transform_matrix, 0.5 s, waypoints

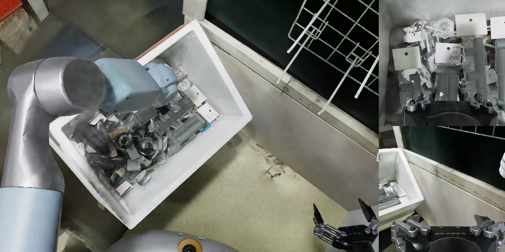R 303 -316 576, 78 25 -57, 29 -96 -2, 104. L 527 170 322, 10 13 -99, -65 -75 -16, 42. Camera 164 -2 1520, 26 5 -96, 18 -98 0
right matrix: 0.555 0.288 0.780 0.303 0.146 -0.957 0.250 -0.316 0.819 -0.025 -0.573 0.576; gripper: 0.104
left matrix: 0.756 -0.646 0.102 0.527 -0.654 -0.745 0.126 0.170 -0.005 -0.162 -0.987 0.322; gripper: 0.042

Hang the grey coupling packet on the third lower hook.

left matrix: 0.745 -0.651 0.145 0.517 -0.665 -0.741 0.092 0.158 0.047 -0.165 -0.985 0.391; gripper: 0.000
